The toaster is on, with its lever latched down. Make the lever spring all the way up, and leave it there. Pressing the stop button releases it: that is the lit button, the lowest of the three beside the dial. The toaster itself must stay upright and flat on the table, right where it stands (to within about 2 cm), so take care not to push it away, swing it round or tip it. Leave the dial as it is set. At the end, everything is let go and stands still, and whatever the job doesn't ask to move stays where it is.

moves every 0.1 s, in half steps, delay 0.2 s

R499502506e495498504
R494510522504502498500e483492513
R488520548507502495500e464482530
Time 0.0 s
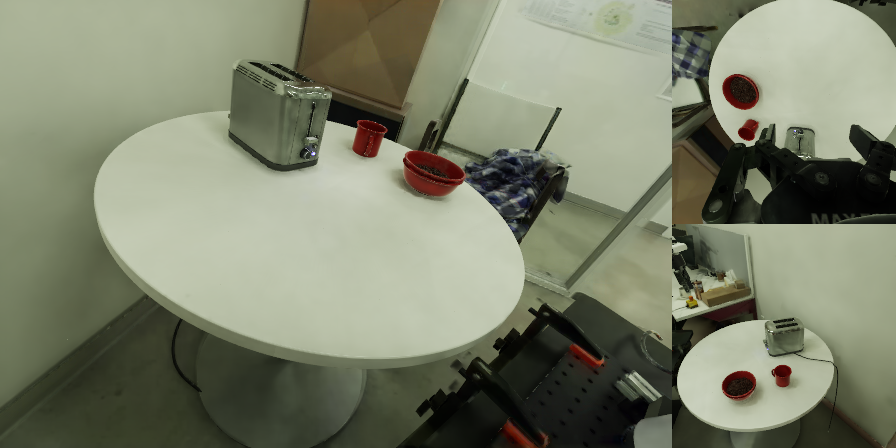C534 R559482369495597525431515429087e631415253

R479536583511504493500e440474551
R474554615516504489500e414466575
R467576639517504487500e396464602
R458598654517502487500e386468630
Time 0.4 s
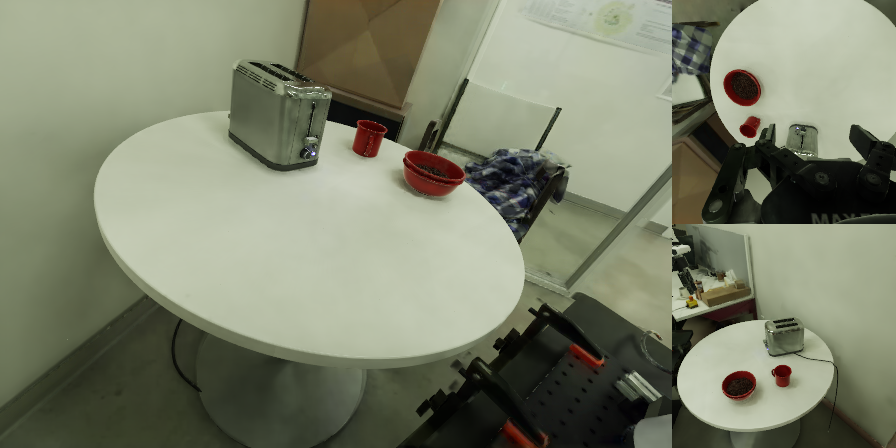C534 R557485375495596528431517429087e627414257

R449622662515498490500e385478657
R439646664511494497500e389494681
R431668657509492505500e402514700
R425686644505490512500e419534712
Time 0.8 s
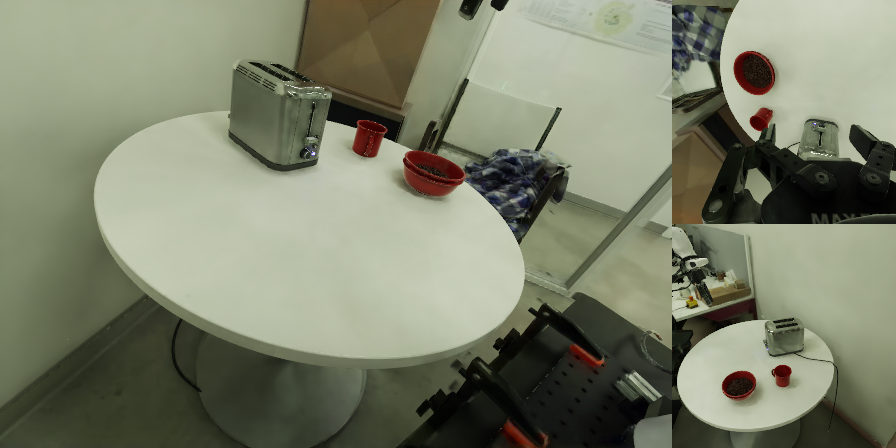C534 R551500394499593537433527431087e613410273

R422696626502490520500e439556719
R418700605499490530500e461578716
R414692584497492540500e488596711
R413676565495496548500e510610696
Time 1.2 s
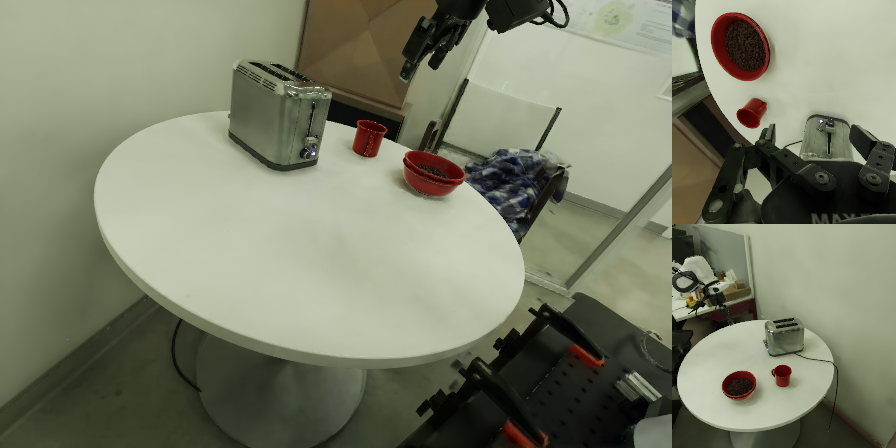C534 R542527412492592539435525428087e602414301

R416654548496498554500e528620678
R419626536494502557500e541624656
R426598528494506557500e548622632
R435572524496508554500e550614608
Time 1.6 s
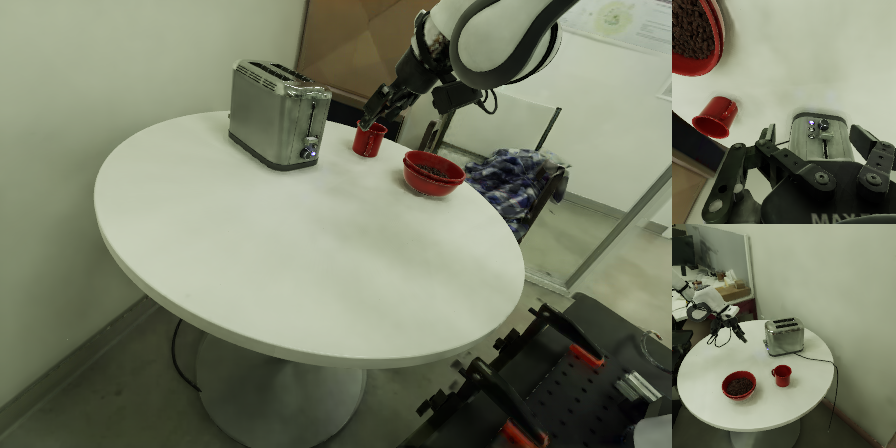C534 R531554420471589536434508425087e602428328

R447548522498508547500e548602584
R460530521498508538500e542582562
R469512517499506530500e532558540
R480500514502504517500e522534522
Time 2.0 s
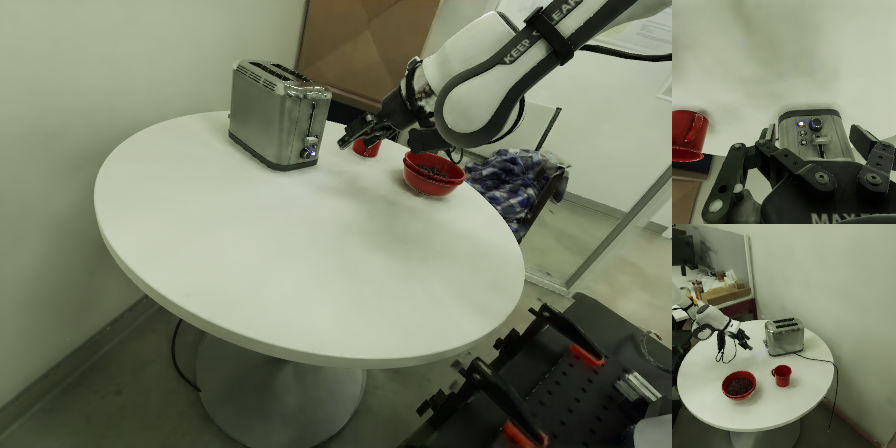C534 R523567421451580535432489428087e607443343

R488492512503500511500
R493490508
R499490506e503500499
R501494505e498498499
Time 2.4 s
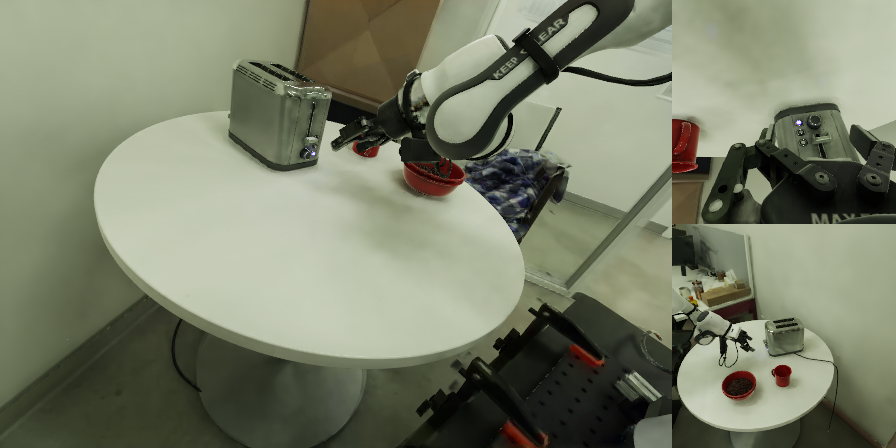C534 R520569422444575535432482429087e611449348

R502496504
hold
hold
hold
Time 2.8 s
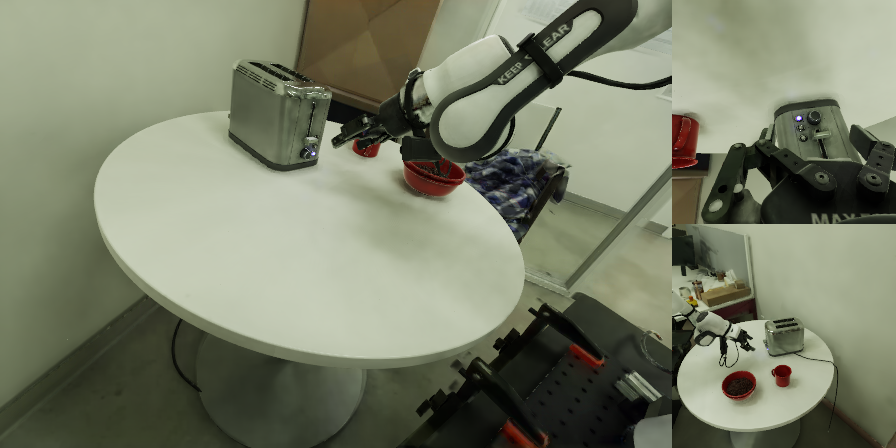C534 R520567423443574536432482429087e612449348

hold
hold
hold
hold
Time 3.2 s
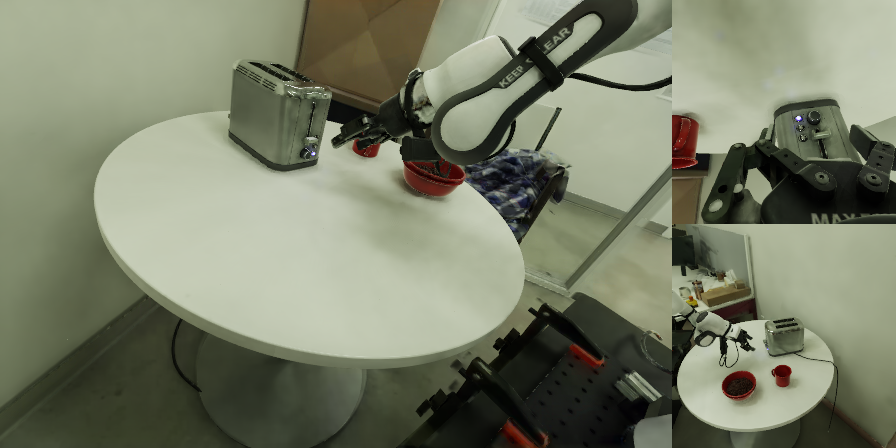C534 R520567423443574536432482429087e611449348

hold
hold
hold
R495510504501502498460
R489520510501502498460
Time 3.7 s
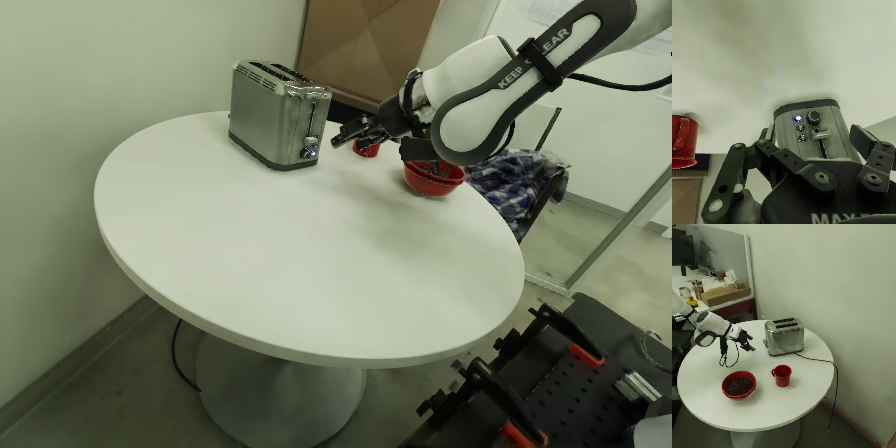C534 R520568423443574536432482429087e611450348

R479538520498502499460
R468550527498502499460
R464560534499502502460
R463566539497504501460
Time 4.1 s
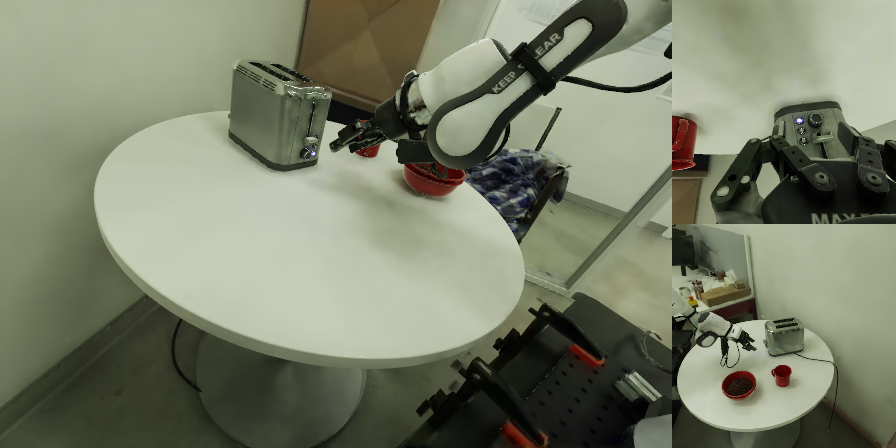C534 R518570424444574536432483428060e608451349

R472554532497504501460
R474546533498502499463
R476538532498502499472
R481530528499502497482
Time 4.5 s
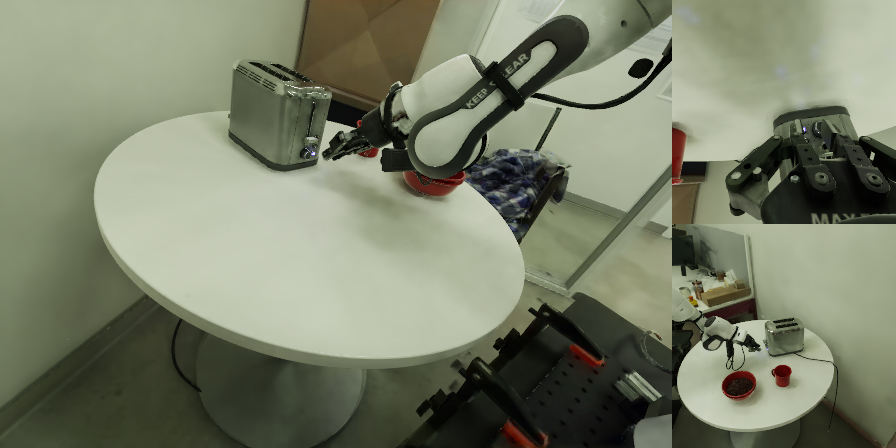C534 R513577428443574536432482429023e604458352

R482526527499502497491
R484522523
R486520520
R489518519
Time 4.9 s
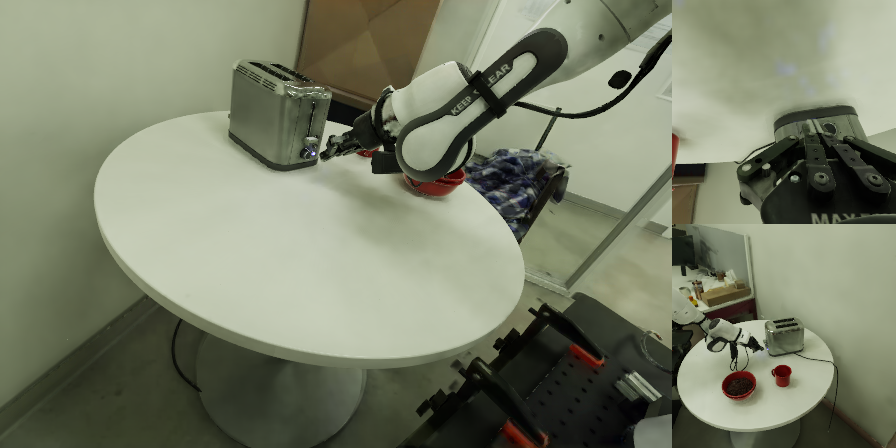C534 R510579431442573537432482429000e603463354

R489516519
R491514516
R489514515
R487512514
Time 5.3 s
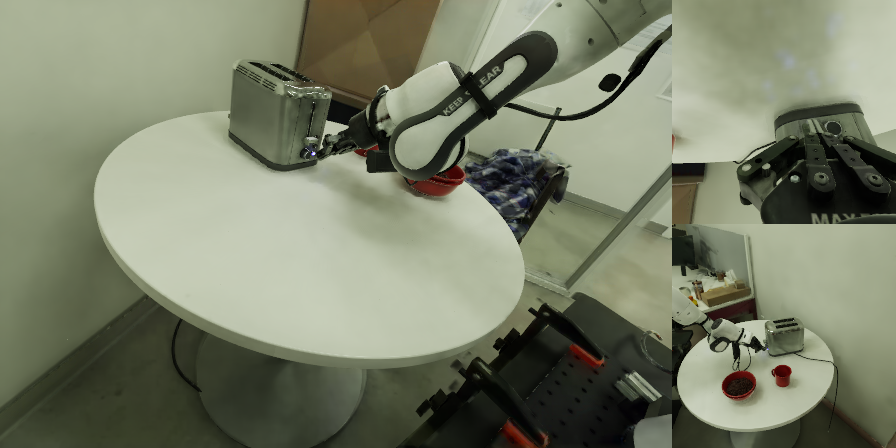C534 R508580434443573538432483429000e601465354

R488512512
R491512507
R493512505
R495512504
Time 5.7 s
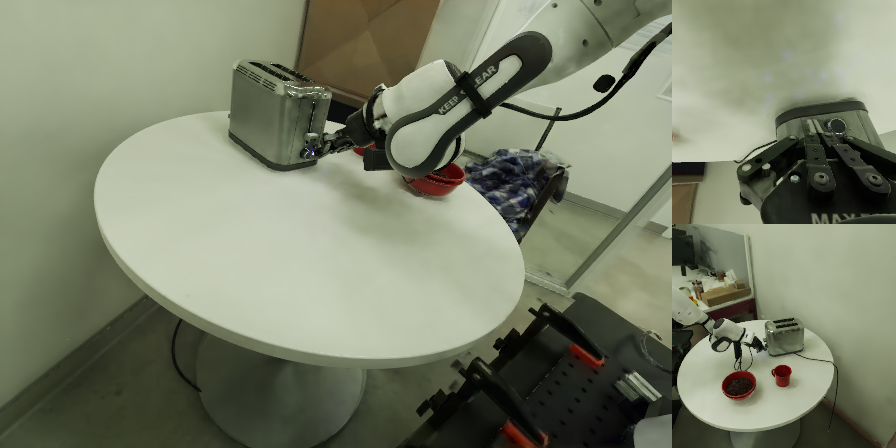C534 R507580435443573538432484429000e601466355

R496512502
R496512502
R496512502
R496512502
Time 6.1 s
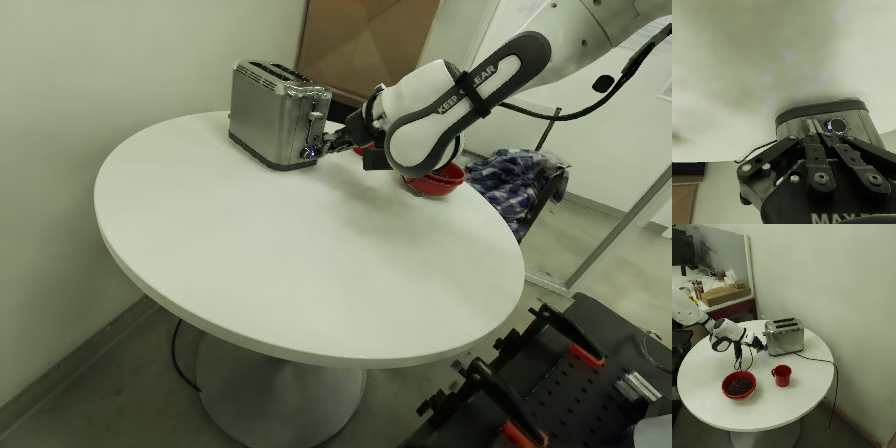C534 R507580435443573538431483429000e601466355

R496512502
R496512502
R496512502
R496512502
R496512502
R496512502
R517504482
R537498461
R539496460
R557458446497498498540
R573420434499500497540
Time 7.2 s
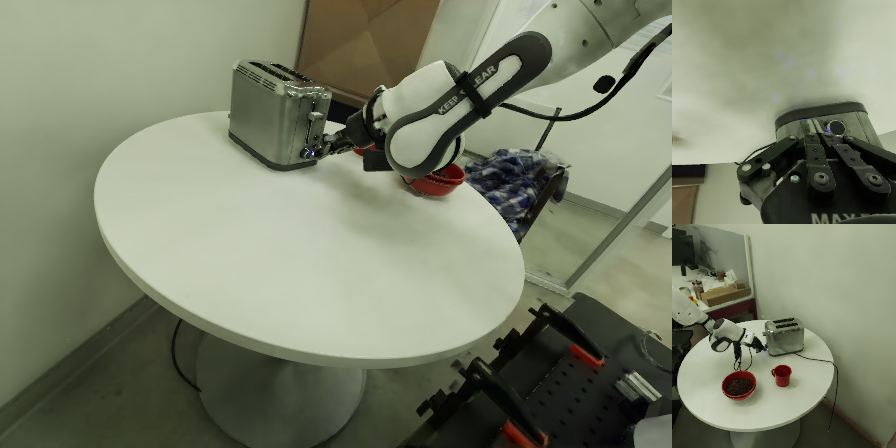C534 R508581434443573537431482430000e601465354

R574378432499498497540
R568348431499498495540
R553380441497498494540
R542428448496498491540
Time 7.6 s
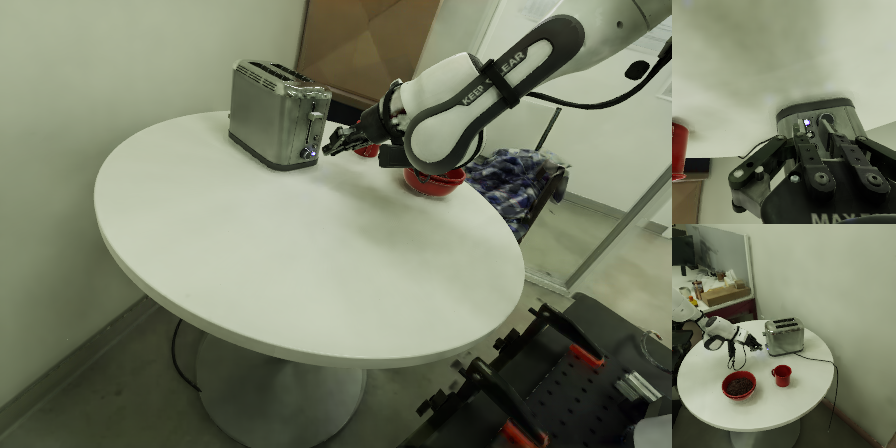C534 R514572430442572538431481430026e606457352

R532474454495498493540
R521498461494498494540
R515504470493498496531
R515500479495500497522
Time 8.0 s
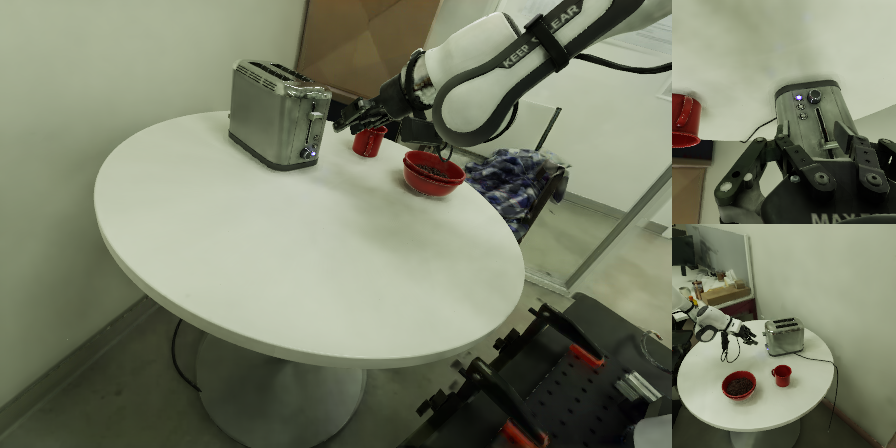C534 R518559426443572538431483429061e611446346

R513496486498500496513
R510494492499500497505
R505492496
R501494498
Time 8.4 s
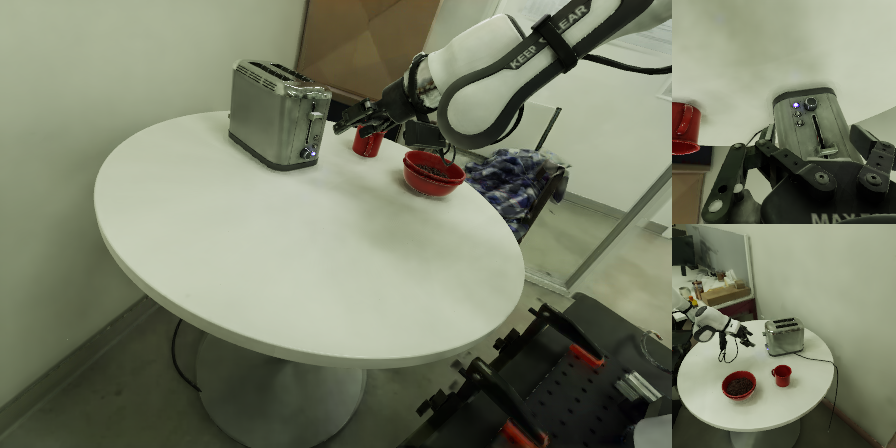C534 R519560423443574536431482430087e613445345

hold
hold
hold
hold
